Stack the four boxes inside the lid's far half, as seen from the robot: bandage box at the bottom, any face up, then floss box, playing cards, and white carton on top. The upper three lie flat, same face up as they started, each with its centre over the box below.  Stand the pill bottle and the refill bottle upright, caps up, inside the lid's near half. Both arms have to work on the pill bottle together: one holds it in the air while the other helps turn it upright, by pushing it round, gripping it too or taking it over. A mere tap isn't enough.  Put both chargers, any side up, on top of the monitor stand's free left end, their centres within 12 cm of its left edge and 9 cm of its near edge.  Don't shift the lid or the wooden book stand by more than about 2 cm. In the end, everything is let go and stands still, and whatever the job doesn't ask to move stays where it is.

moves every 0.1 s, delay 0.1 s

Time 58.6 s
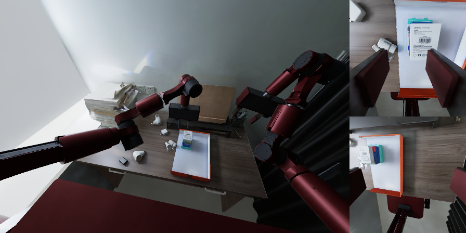C542 R584602355477596515595526480092e587597304 L515634373501600501598499481040e450588336 E510542

L499502500500497499500e499504499
L495509503498488497500e496514497
L488519505496478496500e493524494
L480529507495470496500e489535490
L473535508493464496500e487540487
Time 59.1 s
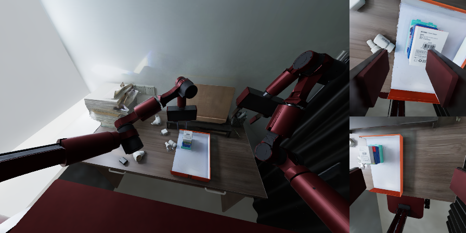C542 R584602355477596515595526480092e587597304 L512639375506600498600494505040e448596334 E510542

L467541507492460497500e486543483
L463542504492461499500e486541481
L462540501492464500500e487537480
L468532499494471501500e490527484
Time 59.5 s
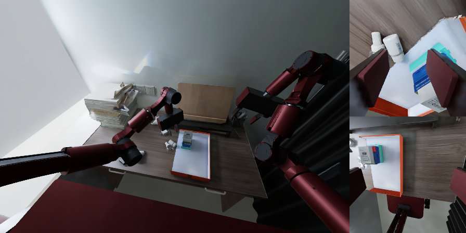C542 R584602355477596515595526480092e587597304 L497656378512599492580495560040e443612328 E510542

L479521498496483501500e494517489
L492508499498494500500e498506496
hold
hold
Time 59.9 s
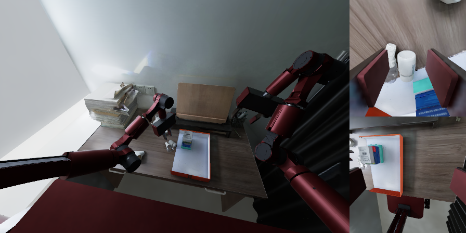C542 R584602355477596515595526480092e587597304 L490664377513599490564499576040e441619324 E510542

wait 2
L502505502
L504510505
L505511506
L505511505
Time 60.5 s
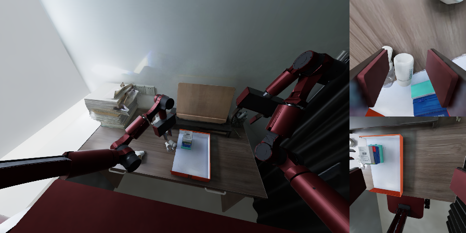C542 R584602355477596515595526480092e587597304 L491667379513599490564499577040e441618324 E510542

L503507503
L501508501
L500512501
L500513500
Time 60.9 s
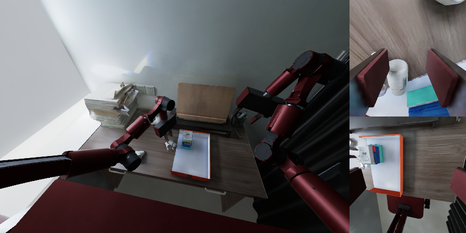C542 R584602355477596515595526480092e587597304 L492670380514599490564499577040e441618324 E510542

L500509500
L499506499
L499504498
L496502494
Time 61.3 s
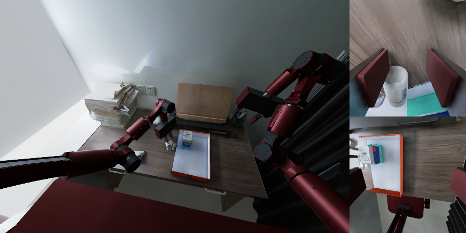C542 R584602355477596515595526480092e587597304 L492674380514599490564499577040e440619323 E510542

L493501490
L494501491
L497501495
L502500496
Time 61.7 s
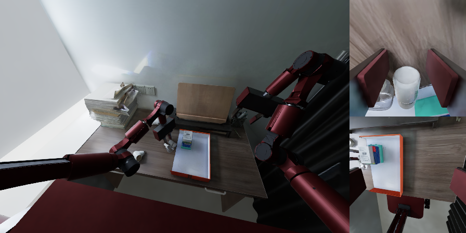C542 R584602355477596515595526480092e587597304 L490675377514599490564499577040e439623321 E510542

L505500496
L509500495
L511499493
L512499492
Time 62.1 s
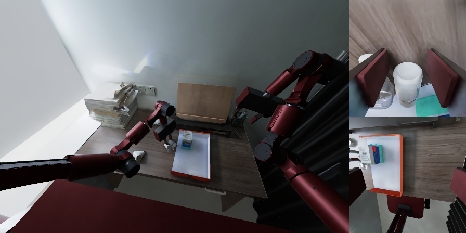C542 R584602355477596515595526480092e587597304 L492675375514599490564499577040e440623320 E510542

L510500494
L505500497500500500495
L501499499500500500495
L500499500500500500490
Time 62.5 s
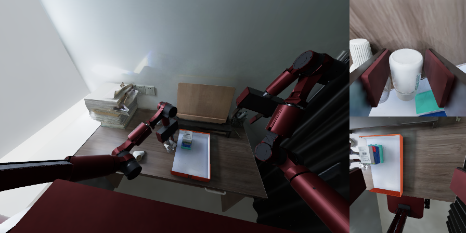C542 R584602355477596515595526480092e587597304 L495675373514599490564499577036e442623319 E510542

L500500500500500500490
L501500500500500500490
L500499500500500500495
L500499500500500500495
